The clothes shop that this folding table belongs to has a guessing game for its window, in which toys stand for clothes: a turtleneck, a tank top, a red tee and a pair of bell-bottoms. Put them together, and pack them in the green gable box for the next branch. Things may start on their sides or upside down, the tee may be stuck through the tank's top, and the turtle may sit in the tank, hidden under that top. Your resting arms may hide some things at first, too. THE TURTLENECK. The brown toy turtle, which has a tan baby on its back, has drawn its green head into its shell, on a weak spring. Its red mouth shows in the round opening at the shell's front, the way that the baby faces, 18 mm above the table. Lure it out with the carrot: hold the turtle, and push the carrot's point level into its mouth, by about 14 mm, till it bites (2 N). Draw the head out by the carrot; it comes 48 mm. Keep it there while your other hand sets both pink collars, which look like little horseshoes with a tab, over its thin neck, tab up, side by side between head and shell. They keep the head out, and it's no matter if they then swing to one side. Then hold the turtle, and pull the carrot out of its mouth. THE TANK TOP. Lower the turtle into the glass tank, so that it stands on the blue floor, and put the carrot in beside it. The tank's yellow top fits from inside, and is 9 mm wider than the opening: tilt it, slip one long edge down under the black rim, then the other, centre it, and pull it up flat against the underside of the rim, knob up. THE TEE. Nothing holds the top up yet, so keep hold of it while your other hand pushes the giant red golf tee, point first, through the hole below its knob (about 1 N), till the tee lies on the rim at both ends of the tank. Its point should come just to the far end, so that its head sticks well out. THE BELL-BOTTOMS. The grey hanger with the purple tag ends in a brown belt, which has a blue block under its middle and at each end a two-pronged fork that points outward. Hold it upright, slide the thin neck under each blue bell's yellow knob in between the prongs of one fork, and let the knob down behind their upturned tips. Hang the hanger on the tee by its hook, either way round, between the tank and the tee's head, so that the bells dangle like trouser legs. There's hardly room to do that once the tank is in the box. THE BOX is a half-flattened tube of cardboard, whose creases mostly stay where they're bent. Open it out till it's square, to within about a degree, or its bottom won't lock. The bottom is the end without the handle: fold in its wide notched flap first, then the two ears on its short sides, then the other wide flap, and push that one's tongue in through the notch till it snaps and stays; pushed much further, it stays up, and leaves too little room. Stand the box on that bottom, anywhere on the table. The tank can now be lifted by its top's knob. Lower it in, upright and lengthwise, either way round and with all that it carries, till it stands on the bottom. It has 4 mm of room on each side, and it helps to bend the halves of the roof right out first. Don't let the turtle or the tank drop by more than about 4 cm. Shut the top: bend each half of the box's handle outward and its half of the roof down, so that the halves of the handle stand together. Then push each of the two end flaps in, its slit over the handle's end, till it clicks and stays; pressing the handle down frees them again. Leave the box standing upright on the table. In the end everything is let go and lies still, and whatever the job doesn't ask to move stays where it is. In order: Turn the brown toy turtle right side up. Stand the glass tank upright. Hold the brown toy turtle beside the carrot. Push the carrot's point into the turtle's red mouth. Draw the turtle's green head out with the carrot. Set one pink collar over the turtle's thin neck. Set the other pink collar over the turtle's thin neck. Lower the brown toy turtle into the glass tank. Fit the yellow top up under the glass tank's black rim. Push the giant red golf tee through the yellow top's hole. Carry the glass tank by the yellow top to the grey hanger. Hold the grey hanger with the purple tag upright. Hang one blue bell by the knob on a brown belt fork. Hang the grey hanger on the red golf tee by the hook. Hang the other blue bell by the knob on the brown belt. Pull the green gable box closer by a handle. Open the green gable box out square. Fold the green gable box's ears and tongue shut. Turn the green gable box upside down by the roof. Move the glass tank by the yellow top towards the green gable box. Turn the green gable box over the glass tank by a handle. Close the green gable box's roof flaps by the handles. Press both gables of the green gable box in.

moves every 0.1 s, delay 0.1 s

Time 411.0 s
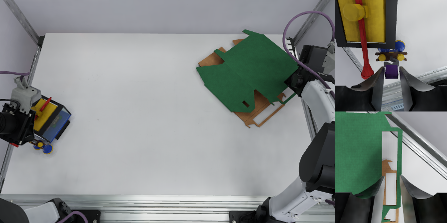C565 R615684363553570548565502424026 L392677312514593535591502459020

R517503497500502494500 L506501497500501495490
R514503496500502495500 L505500497500501496490
R513502495500502495500 L505500497500501496490
R513502495500502495500 L505500497500501496490
R513503494499502496500 L505500497500501496490
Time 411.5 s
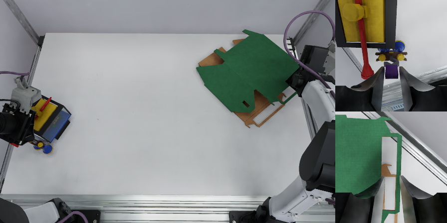C565 R616684363554569549565502424026 L392677312514593535591502458020

R512503494499502496500 L505501498500501496490
R512503494499502496500 L505501498500501496490
R512503494499502496500 L505501498499501497490
R512502494499502496500 L504501498499500497490
R512502494499502496500 L503501498
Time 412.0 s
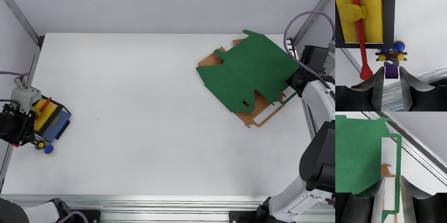C565 R616684363554569549565502424026 L392677311516593535591500458020

R512503494499502496500 L503500499
R512503494499502496500 L503500499
R512502494499502496500 L503500499
R512502494499502496500 L503501499
R512502494499502496500 L502501499
R512503494499502496500 L502501499
R512503494499502496500 L503501499
R510503495500502497500 L503501499
R508502496500502497500 L502501499
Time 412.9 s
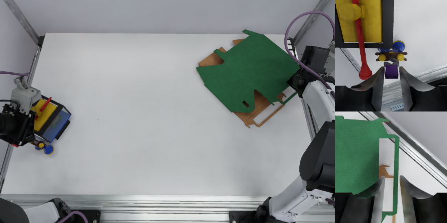C565 R617684363555568548565501424026 L392677311516593534591500458020

R507501496500502497500 L503501499
R507501496500502497500 L503501499
R507501496500502497500 L503501499
R506501497 L503501499
R506501497 L503501499
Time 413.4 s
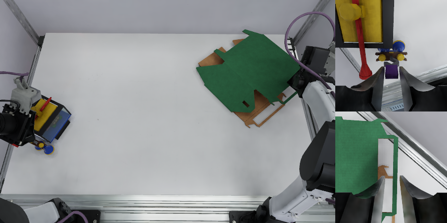C565 R618684363556568548565500424026 L392677311516592535591500458020

R506501497 L502501499
R506501497
R506502497
R505501497
R504500498
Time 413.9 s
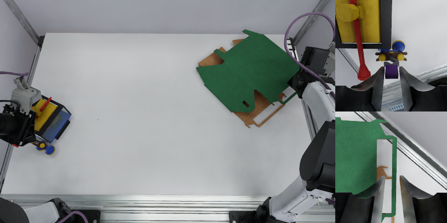C565 R618685362557568547564500423026 L393677311517592534591499458020

R504499499
R503499499
R503499498
R503500498
R503500498
R503500498
R503499499
R503499499
R503499499
R502499499
R502499499
R502499499
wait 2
L495500503
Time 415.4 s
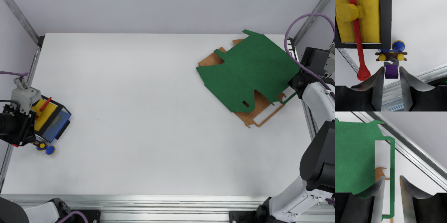C565 R619685362557567547564499423026 L392677311518592534591498459020

L490500505
L487500507
L487500506
L490500505
L494499504
L495500503
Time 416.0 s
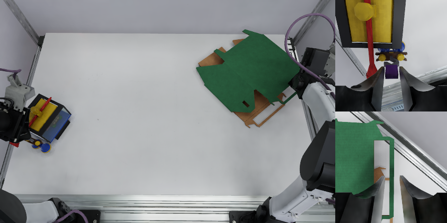C565 R619685362558567547564499423026 L388677313517592534591498460020

L495500503
L493500503
L493500503
L496500502
hold
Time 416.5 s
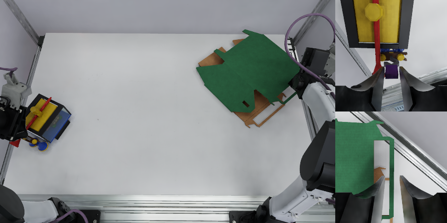C565 R619685362558567547564499423026 L385677315517592534591498459020

hold
hold
L498500501
L495500503
L492500504
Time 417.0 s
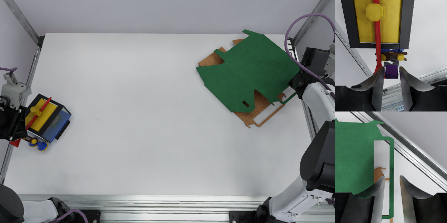C565 R619685362558567547564499423026 L385677315518592534591498458020

L491501504
L492502504
L493503503
L493504503
L493505503
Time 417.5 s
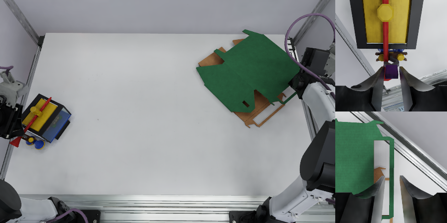C565 R619685362558567547564499423026 L382678316518592534591498458020

L493506504
L494506505
L495506504
L495506504
L496506504
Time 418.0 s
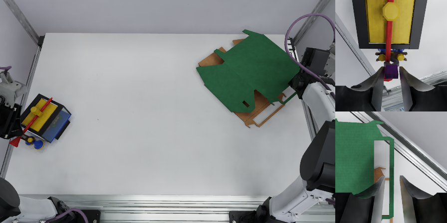C565 R619685362558567547564499423026 L381678316518592534591497458020

L496506504
L496506504
L496506504
L496506504
L496506504
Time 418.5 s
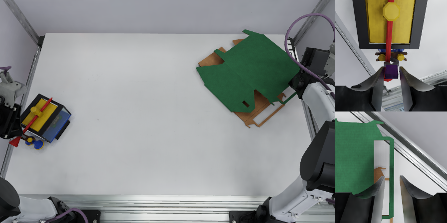C565 R619685362558567547564499423026 L381678316518592534591497459020

L496506503
L497506503
L500505500
L503500497
L503500496
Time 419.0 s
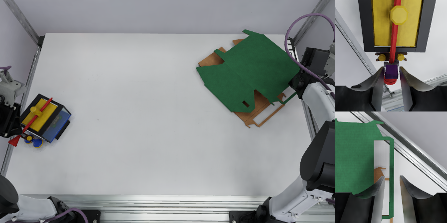C565 R619685362558567547564499423026 L379680318518592535591498458020

L503500496
L503500496
L503500496
L503500496
L503500496
L503500496
L503500496
L503500496
L503500496
L502500497
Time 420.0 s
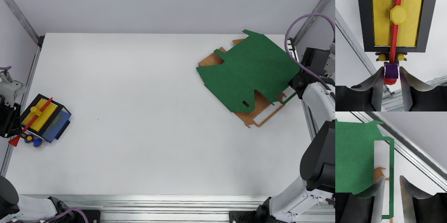C565 R619685362558567547564499423026 L379680318517592535591499458020

L502500497
L502500497
L502500497
L502500496
L501500496
L501500496
L502500497
L502500497
L502500497
L501500496
L501500496
L502500497
L502500497
L502500497
L501500496
L501500497
L502500497
L502500497
L502500497
L501500496
L501500496
L501500496
L502500497
L502500497
L502500497
L501500497
L501500497
L501500497
L501500497
L501500498
L501500498
L501500498
L501500497
L502500497
L504500496
L504500496
L503500497
L501500498
hold
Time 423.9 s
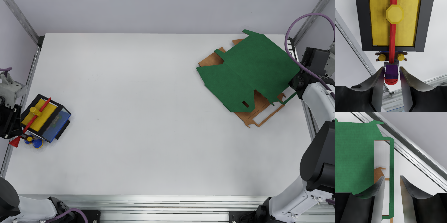C565 R619685362558567547564499423026 L380680317517592535591499458020

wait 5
L501500499500500500525
L501500499500500500525
L501500499500500500523
L499498502
L497497503
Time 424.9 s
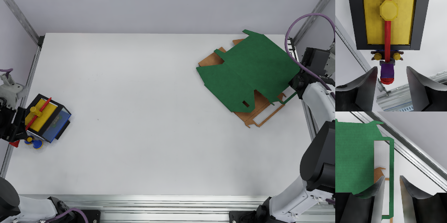C565 R619685362558567547564499423026 L381680316519592533591496459043

L497497504
L497497504
L497497505502500502500
L497497505502501502500
L496497505502501502500
L496497505502501502500
L496497505503501502500
L496497506503501503500
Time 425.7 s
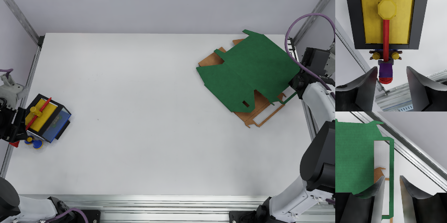C565 R619685362558567547564499423026 L381680315519593532591496459043

L496497506503501503500
L496497506503501503500
L496497506503501503500
L496497506503501503500
L496497506503501502500
L496498506503501502500
L496498505
L497498505
L497499504
L497499504
R500507501 L497499504
R500513502 L497499504
R500514502 L498499504
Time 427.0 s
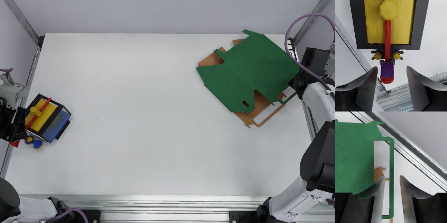C565 R619685362558567547564499423026 L381680316518592534591497459043

R500516502 L498499503
R500517503 L498499503
R500520503 L499499502
R500519502 L499499502
R500521502
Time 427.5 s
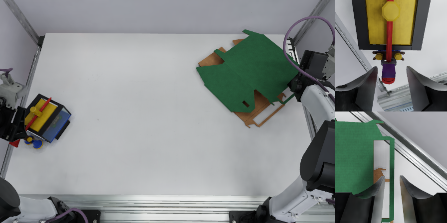C565 R619687362558565548564500423026 L381680316518592534591498459043

R500523502 L499499502
R499526501497500501500 L499499502
R500525501497500501500 L499499502
R499522501497500501500
R500518501
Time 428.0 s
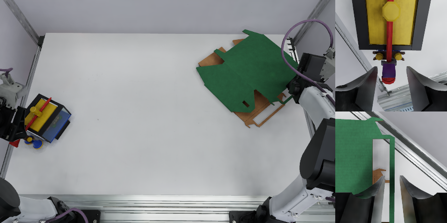C565 R619690362558565548564500423026 L380680316518592534591498459043

R499516501
R499516500497500501500
R499516500497500501500
R499516500497500501500
R499516500497500501500
R499517500497500501500
R499517500497500501500
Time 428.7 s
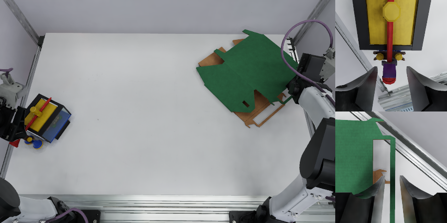C565 R620690363558565549564501423026 L380680317518592534591498458043

R499515499497500501500
R499512499
R499509500
R499509500
R499509500
R499509500
R499509500
R499509500
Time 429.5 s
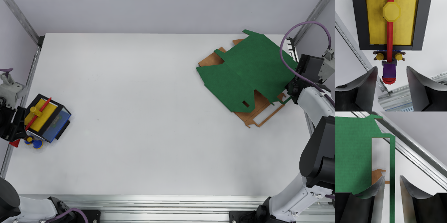C565 R619693362558566548564500423026 L380680317518592534591498458043

R499507500
R499503500
hold
hold
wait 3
R500500500500500500473
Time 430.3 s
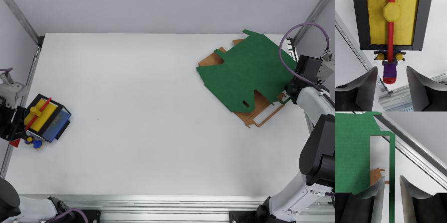C565 R619694362558567547564499423022 L380680317517592534591499458043

R500500500500500500473
R500500500500500500483
R500500500500500500491
R500500500500500500491
R500500500500500500491
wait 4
R492500503500496500491
R484500506500492500491
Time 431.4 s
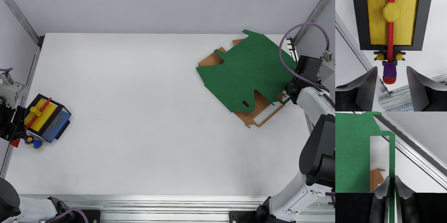C565 R619694362558567547564499423009 L380680317518592535591498458043

R471500511500486500491
R459498516500479500491
R461496516500480500491
R457494518500477501491
R456492518501476501491
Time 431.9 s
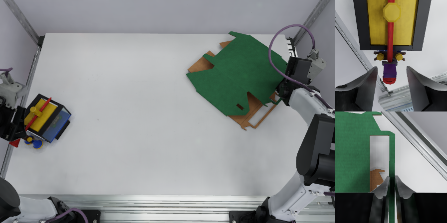C565 R610696365551567554574497433009 L380680317518592535591498458043

R462491516501479501491
R456491517502477501491
R453490519502475501491
R459490516502478502491
R455490518502476502491
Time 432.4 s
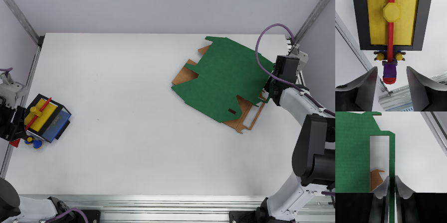C565 R597696370538568563587497451009 L380680317518592535591498458043

R453490519502475502491
R459489517502478501491
R454489520503476501491
R452489523503474501491
R459489522503477502491
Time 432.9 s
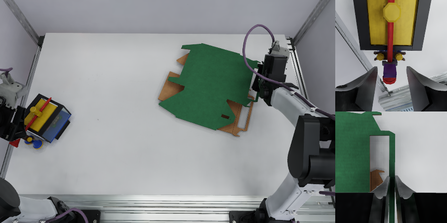C565 R584697373523569569596497471009 L380680317518592535591498458043

R455488524503476502491
R451486526503474502491
R456485524503477502491
R451486523503475502491
R450487521502474502491
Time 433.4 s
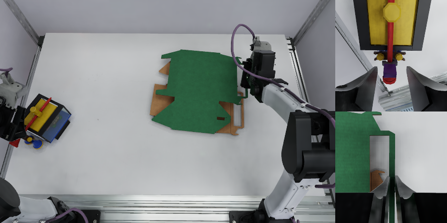C565 R571697378506568573600497494009 L380680317518592535591498458043

R457488518502477502491
R452488519502475502491
R449489518501474502491
R455489516501477502491
R451489516501475502491
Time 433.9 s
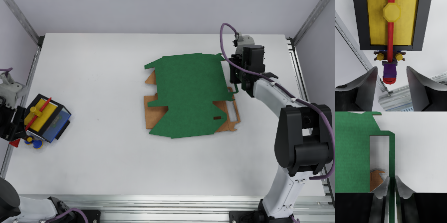C565 R557696385488567573598497519009 L380680317518592535591498458043

R449489514500474502491
R455489513500477502491
R451489513500475502491
R448490511499473502491
R455490510499476502491
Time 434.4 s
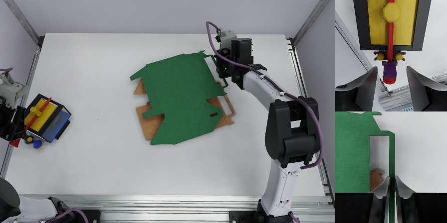C565 R545696390474568569592497538009 L380680317518592535591498458043

R451491509499475502491
R450491506499474502491
R455491506499476502491
R456491505499477503491
R460492501498479503491
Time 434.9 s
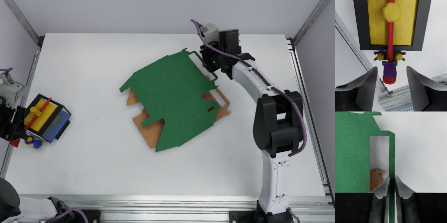C565 R532696395459568561582497558009 L380680317518592535591498458043

R464491501499480503491
R467490499499482503491
R470490497498484503491
R473490496498486503491
R475490496499487503491
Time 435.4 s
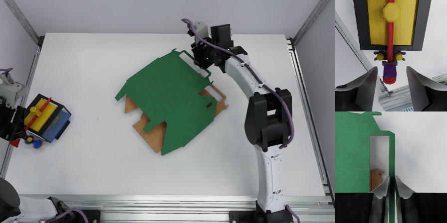C565 R525696398452568555573497568009 L380680317518592535591498458043

R476491495499488503491
R477490495499488503491
R476490497499488503491
R478489496499489503491
R481489494499490503491
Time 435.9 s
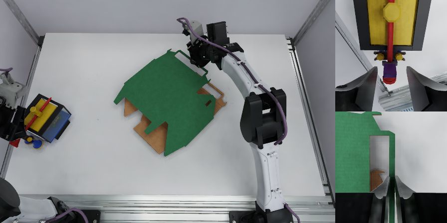C565 R521697400449568552569497573009 L380680317518592535591498458043

R484490492499492504491
R486489493499492504491
R486488494499493504491
R486488494499493504491
R487488494500493504491
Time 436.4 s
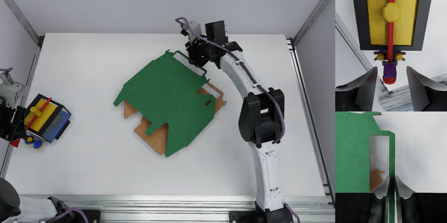C565 R520697399448569550567497574009 L380680317518592535591498458043

R487489495500493504491
R487489495500494504491
R487489495500494504491
R487489495500494504491
R487489495500494504491
R487489495500494504491
R487489495500494504491
R488489495500494503491
R490490496500495502491
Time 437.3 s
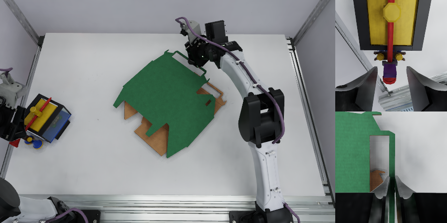C565 R519696398445568548565499576009 L380680317518592535591498458043

R493492498500497502491
R497497498
R499499498
hold
hold
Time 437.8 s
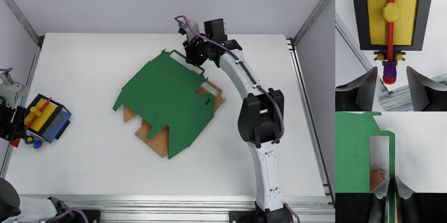C565 R517694398443567547563499577009 L380680317518592535591498458043

hold
R500500499499500500521
R500500499499500500521
R500499500500500500519
hold
R500498502
R500498502
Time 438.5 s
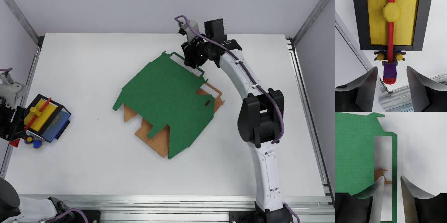C565 R517695397443568546563500577029 L380680317518592535591498458043

R500498502
R500498502
R500498502
R500498502
R500498502
R500498502
R500498502
R500498502
R500498502
R500498502
R500498502
R500498502
R500498502
R500498502
R501490500 L500489499
R501481499 L500478499
R502472497 L501465499
R502465494 L502460496
R505467483498504500470 L512464499497502498500
R507468473497508501471 L521469502496503497500
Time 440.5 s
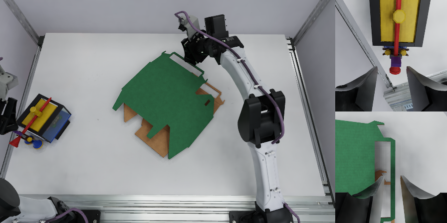C565 R517689398442566548563499577018 L378666320514591539591504458043

R509475463496512501481 L533487510496506497460
R509478462497516502500 L539501516497507497460
R508481467500518503500 L539512520497507498469
R507486480502516502500 L527512515498504498500
R509491481501517502500 L523515519499503500500
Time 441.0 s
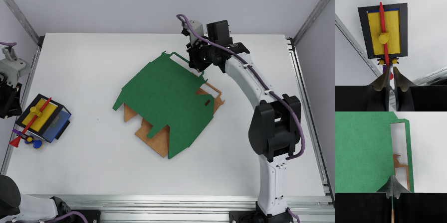C565 R519685383448569550573505569000 L393662328521590537584503446000

R510493480501519502500 L523517522500503500500
R512495472500520502500 L528519527500504501500
R510491477501517502500 L523517523500504501500
R509487479503518503500 L522517523500503502500
R510488479503519503500 L520517524501503503500
